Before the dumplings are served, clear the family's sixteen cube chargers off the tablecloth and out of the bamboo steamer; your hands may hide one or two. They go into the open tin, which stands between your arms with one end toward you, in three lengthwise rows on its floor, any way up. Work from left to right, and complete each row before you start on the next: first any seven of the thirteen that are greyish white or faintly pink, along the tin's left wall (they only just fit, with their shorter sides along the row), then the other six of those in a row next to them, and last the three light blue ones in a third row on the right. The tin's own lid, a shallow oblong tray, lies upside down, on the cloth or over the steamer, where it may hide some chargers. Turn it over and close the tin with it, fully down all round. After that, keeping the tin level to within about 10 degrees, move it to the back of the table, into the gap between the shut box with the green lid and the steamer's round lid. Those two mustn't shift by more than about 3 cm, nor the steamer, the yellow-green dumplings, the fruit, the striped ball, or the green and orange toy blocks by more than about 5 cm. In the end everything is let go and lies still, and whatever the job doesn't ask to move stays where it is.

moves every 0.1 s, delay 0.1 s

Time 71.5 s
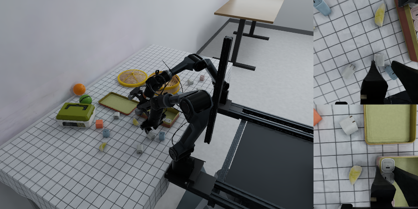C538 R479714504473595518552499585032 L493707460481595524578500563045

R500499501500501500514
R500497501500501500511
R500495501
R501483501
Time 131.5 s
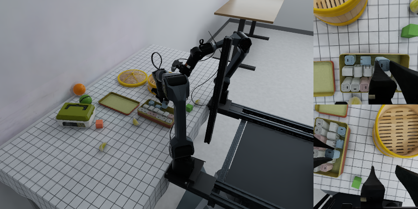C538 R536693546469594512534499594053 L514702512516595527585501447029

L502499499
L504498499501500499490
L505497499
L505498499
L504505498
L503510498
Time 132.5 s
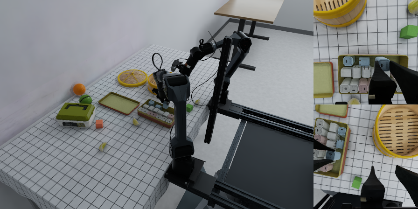C538 R536693546469594512534500594053 L515703512516594529585502447029

L500526500
L499521500
L499515500
L498512500
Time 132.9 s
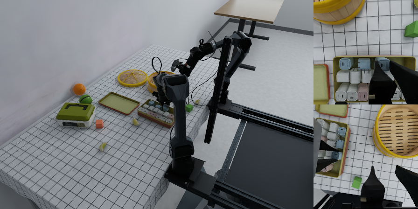C538 R536693546469594512534500594053 L515708513516594529584502446029

L498510499
L499510498
L499509498
L498509499
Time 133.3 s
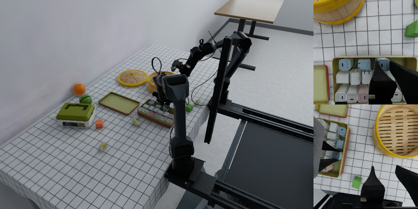C538 R536693546469594512534500594053 L515709513517594529584502446029

L498508499
L499505499
L500502499
hold
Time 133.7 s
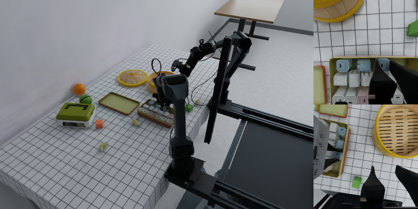C538 R536693546469594512534500594053 L515711512517595528584501446029

hold
hold
L500499500501501500514
L500499500500501500506
L500495500
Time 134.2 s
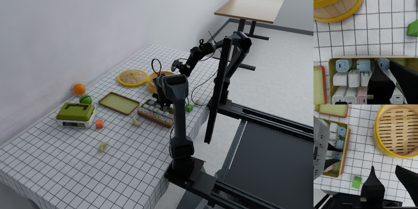C538 R536693546469594512534500594053 L516711512517595528584501446035

L499491499
L498479500500499500500
L497467501
L485464508500492500500
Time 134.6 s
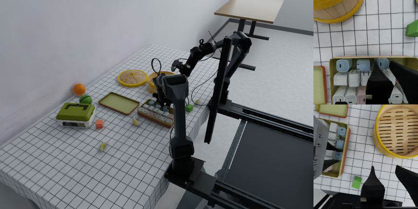C538 R536693546469594512534500594053 L516709513518594528584500446035

L474468513499486500500
L458476518497476500500
L447484521496470500500
L434491521494463499500
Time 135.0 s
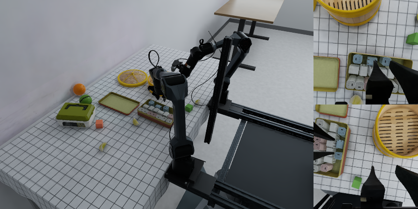C538 R536693546469594512534500594053 L507699518513594530592499461035

L425493519494458499500
L417496514495453499500
L412498509496450500500
L411502501499449501500
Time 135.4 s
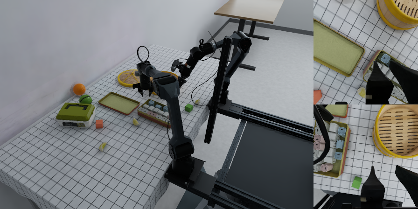C538 R536693546469594512534500594053 L483698525500596529600498508035

L411505495501448502500
L417509489503451502500
L422511485504453503500
L434515483503460503500
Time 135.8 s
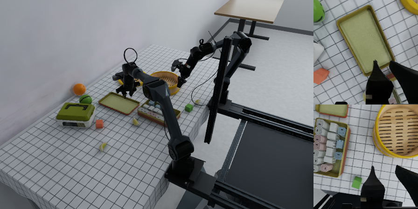C538 R536693546469594512534500594053 L455701525483595525580498560035

L443516484503465503500
L461514489501477502500
L475510494501485501500
L487504497500493501500
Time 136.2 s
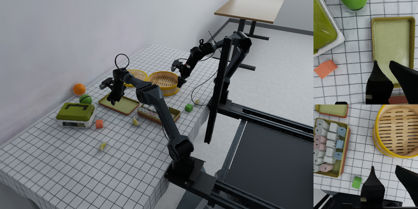C538 R536693546469594512534500594053 L439708520474595518554498584035

L494500498500496501500
L496497499
L496496498
L496496498
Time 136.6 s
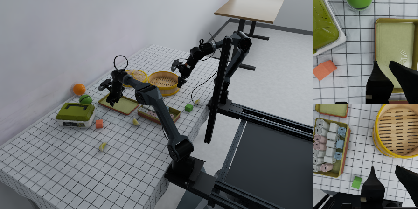C538 R536693546469594512534500594053 L437709520474595518551498586035

L496496498
L497496498
L498497499
hold
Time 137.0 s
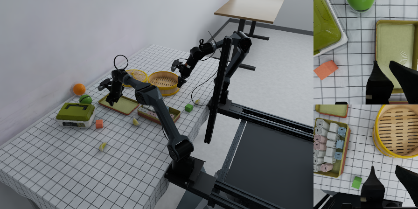C538 R536693546469594512534500594053 L437709519473595517551499586035

hold
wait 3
L499506500499500500500
L499512500
L499521500498501499500
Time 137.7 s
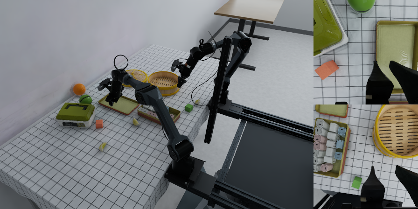C538 R536693546469594512534500594053 L436709519473595517550499586035

L498527500
L498528500
L498526500
L499517500500501500482
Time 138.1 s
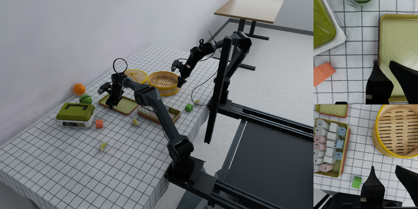C538 R536693546469594512534500594053 L436716519474595515550500586035

L500509500500501500482
L500505501500501500474
L500504501500501500482
L500503501500501500495
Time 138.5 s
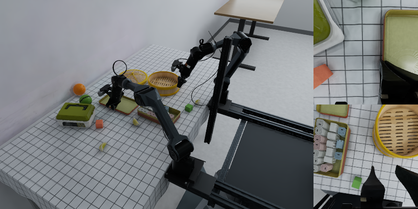C538 R536693546469594512534500594053 L436718519474595515550500586003

L500503501
L500503501
L500503501
L500503501
L500502501
L500502500
L500502500
L501502500
L501502500
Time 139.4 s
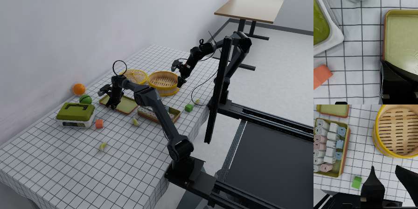C538 R536693546469594512534500594053 L436718519473595516551500586002

L501502500
L501502500
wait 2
R496499498500499503500 L501491499
R492498497500499505500 L501480499
R485495493500498510500 L501466499501500501498
R481494491500497512500 L501452499502500502498
R477491486499495515506 L504446501505503502498
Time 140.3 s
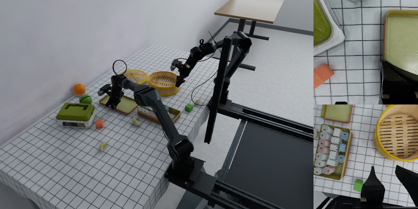C538 R532691545462592511533502594053 L436717518474596514551501586002

R475490484498494517506 L506441503508507503498
R474486479497493520500 L516432506511515501498
R473483476496493522500 L524428507513521499498
R473478471494492523500 L535415507517528500498
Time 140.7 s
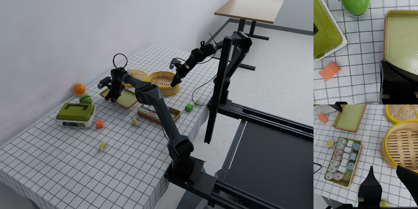C538 R524688540445583507527510596058 L438703519475594523560496580002

R474475468493491524500 L543404505519532501498
R478471464492489525500 L550395500523535505498
R481469462491488525500 L554389496526536508498
R486467459490487524500 L556393487529534514498
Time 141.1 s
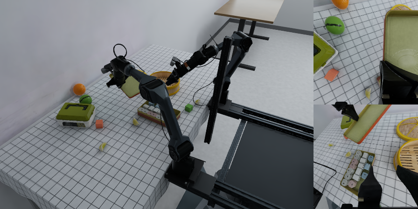C538 R515679531424565495514523596058 L450677521488587548583482553002

R491465458488485522500 L555396482532530519498
R496476469493490516500 L538427486524519515498
R501476470493491516500 L533438481524513519498
R504474467492491517500 L534444473525510523498
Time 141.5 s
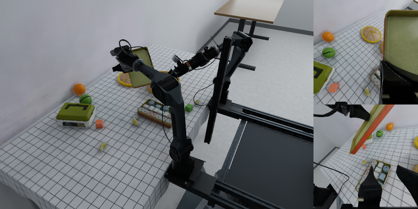C538 R511669520413545478494534594058 L464651517494567574597486521002

R507469465490489518500 L534452461526507529498
R508466467488489518500 L532455457527503531498
R511469469488488516500 L526470455522498530498
R514472471490488514500 L521482455518495527498
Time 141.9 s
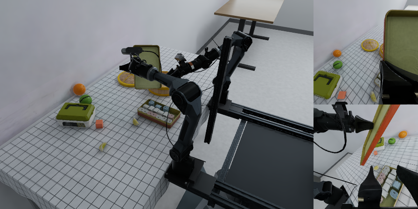C538 R512660510410525464477542588058 L473641505483544588599510514002

R514477475492489512500 L516491460513494523498
R514481479493491510500 L513495465511494519498
R511488486495493506500 L510492477508496513498
R508494491497495504500 L508488487506498508498
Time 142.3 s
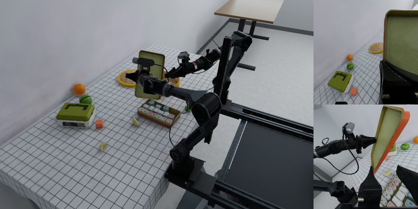C538 R515652502412510454463546581058 L477643492468529590592531522002

R505498495498497502500 L507484494505500505498
R504500496 L508484498505501503498
R503501497 L508484499505502502498
R503502498 L508484500505502501498
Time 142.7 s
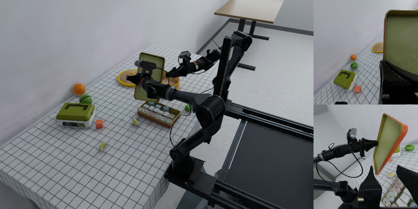C538 R516650501413507451459547578058 L477644489464526590590536525002

R502502498 L509484501504503501498
R502502499 L509484501504503501498
R502501499 L507486501504503500498
L505489501503502500498
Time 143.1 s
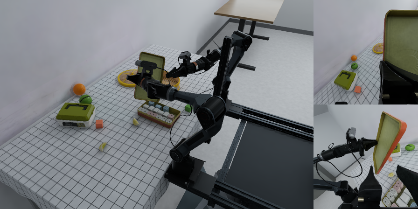C538 R517651501413507451459547578058 L478643489464525590590536526002

L504492501
L502495501
L501498501
hold
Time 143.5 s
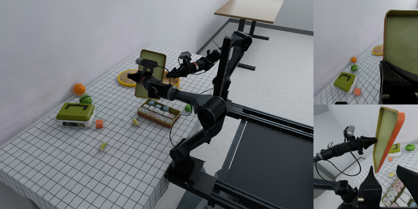C538 R517651500414507450459547578058 L479640489465522591590535526002

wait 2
R495501497
R489501495
R481502491
R474503489499500499500
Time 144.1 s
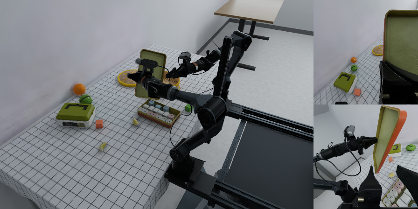C538 R516651500414506450458546578058 L479640489465522591590535526002

R473502488498500499500
R475502489
R482502493498500499475
R488501496498500499475
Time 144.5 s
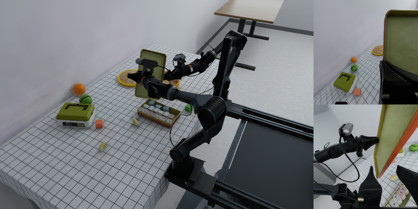C538 R509652496414506449458547577053 L479640489465522591590535526002

R493500498499500499462
R495500499499500499474
R495500500499500499479
R496499498499500500487
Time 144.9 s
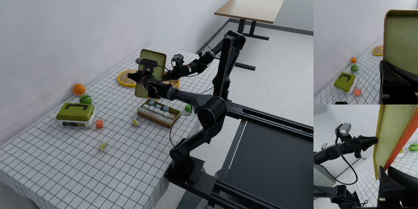C538 R507653496414507450459548577013 L479640489465522591590535526002

R497499498499499500488
R497499498499499500488
R498499499
R498499499
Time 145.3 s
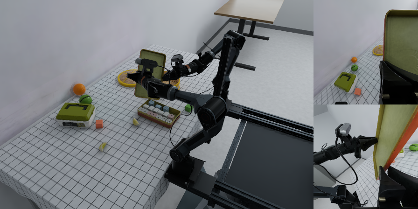C538 R507653496414507449458548577013 L478640489464522591590535527002

L502501501
L502501501
L502501501
L502501501
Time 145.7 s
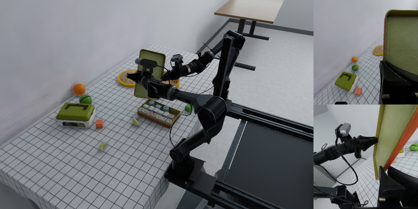C538 R506653496414507449458549577013 L478640489464522591589536527002

L502501501
L503501501
L502501501
L502501501
L502501501
L502500501500501500522
L502500501500501500522
L502500498500500500521
L497499493500497500508
R502501501503501501490 L500498482500497500500
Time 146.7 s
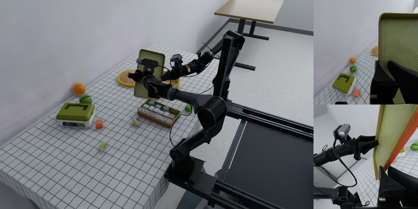C538 R506652495414506449459551576014 L480640490467522592591535524027

R502502502504501501490 L502497471499497499500
R503504506509501503490 L497507465497496494500
R503507512514501504490 L492516465496495489500
R506512518522500507490 L484531468494494482500
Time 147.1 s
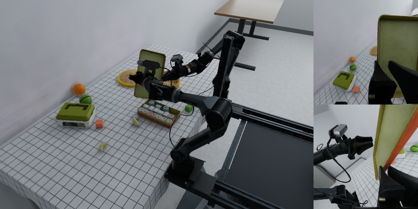C538 R506653495414507449457545578014 L482639482469523592592532523029

R507515522528500509490 L479539470493493478500
R509518526535499512490 L475548471491491474500
R510520528540499513490 L474555470489490471500
R510522529544497515490 L475563471487487468493
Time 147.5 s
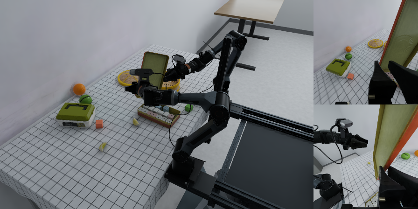C538 R508656501414512450451514586014 L478649474471536589596513526029

R509524529547496516490 L479566472486486467493
R508527527550494517490 L485567477485483467482
R507528525551493517490 L490568481484482468485
R505530521551492517490 L498565490483480471484
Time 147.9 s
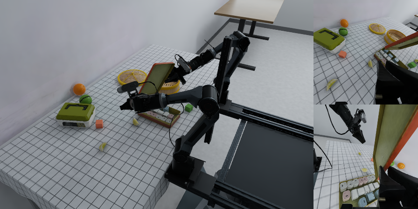C538 R510663509415521452447461575014 L474669467480558579591481537012

R503531518552491516490 L502563497482480474492
R500532513551489516490 L508558504482479477500
R497534510549489514490 L511555509483479480500
R495536507546489512490 L513548512484480484500
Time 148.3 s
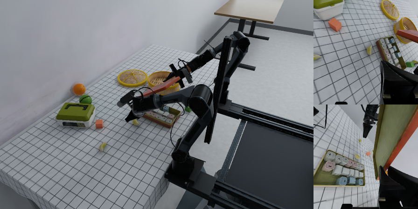C538 R511671513416529454453417532014 L478688468489576564574464556000

R495536505544489511490 L513543514486481487500
R495533503539489509490 L510535513488483491500
R494529502535490507490 L507530512490485494500
R495525502529492505490 L502521507493489498500
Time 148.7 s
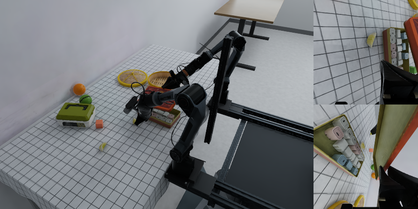C538 R510681513419539457466408481014 L486701474495587549557462573000

R495520501524493504490 L498514504495492500500
R496514502516496502490 L493507501498495502500
R497509503509499501490 L491504500499496503500
R498506504504501500490 L490502500500497504500
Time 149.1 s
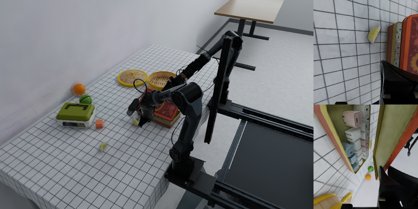C538 R509687512421545459475415454014 L489705475496590544551464579000

R499504504 L490502500500498504500
R499504504500503498490 L490501500500498504500
R500504504499503497490 L490501499500498504500
R500504504499503497490 L492501499500498504500
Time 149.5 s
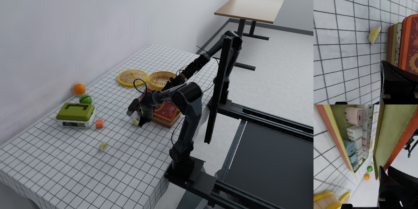C538 R508687512420545460477416452014 L488705475494590543550465579000

R500503504499503498490 L494501499
R500502503 L497501499
hold
hold
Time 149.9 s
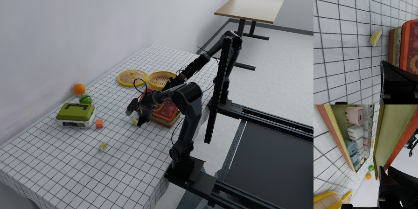C538 R508687513420546461474416453014 L486705476491589544551466579000

hold
hold
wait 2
R501504500498500501490
R501507501497500501490
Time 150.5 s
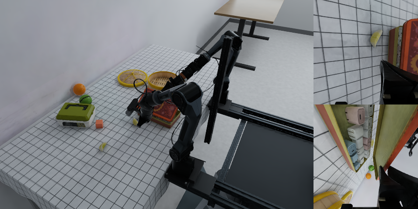C538 R508688513420546462474416453014 L486705475491590543550466580000

R502511500495500503490 L501501501
R502513501493500505490
R502514502492500506490 L502504504498500501500
R502514503491501507490 L504506507497501502500
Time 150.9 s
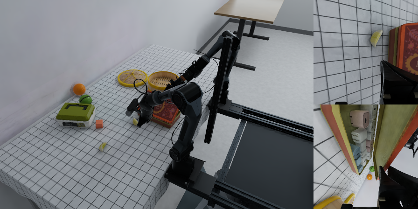C538 R509692513420543459475413457014 L486705475491590543550467580000

R502510502492501506490 L505508510496501503500
R501507502494501506490 L505508512495501505500
R500503502496500504490 L505509514495500505500
R500500501498500503490 L505508516495500506500
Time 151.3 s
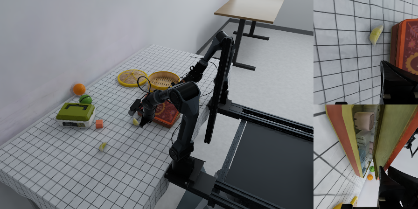C538 R510697514417536457479409464014 L489709477489592538552473581000

R500500500498500501514 L504507517495500506500
R501500499499500501508 L504506517496500506500
R500501499499500501522 L503505515496500505500
R500502498499500501514 L502504514497500505500
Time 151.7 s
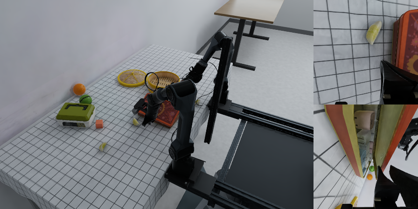C538 R510697514417535457480409465026 L491713481484594530553482583000

R501504498499500500524 L503502514499500504500
R501504497499499500517 L503500514
R501504497500499500525 L505498516
R501503497500499501517 L506497518
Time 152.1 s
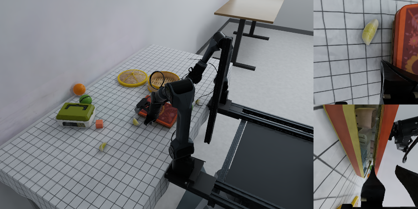C538 R509698514416534458480408465057 L492715484481594527554487583000

R502502497500499501513 L507497518
R502500497499499501505 L507497517
R502500497 L505497513
R502500497 L503497510
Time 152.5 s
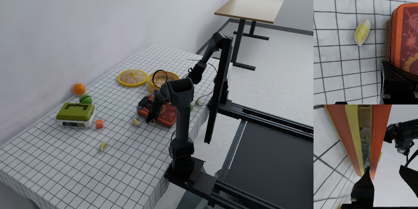C538 R509698514416534458480408465073 L494715488480594528554487583000

R504499500 L502496508
R506499503 L502496508
R507499507 L502496508
R508497511 L501496508
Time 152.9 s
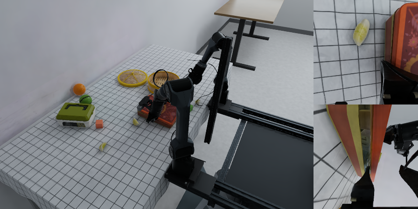C538 R510699514416534457480408465073 L495716488480594527554487583000

R511487511 L501496507
R513478509500498501500 L501496506
R515469509 L498497502
R518466509501497498500 L496497498
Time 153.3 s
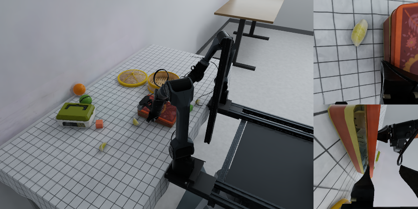C538 R513694517416532456482408466073 L495715489480594528554487583000

R517469509501498498500 L493499490
R513473509 L490499486
R507483508 L492500486
R502491507 L495501488
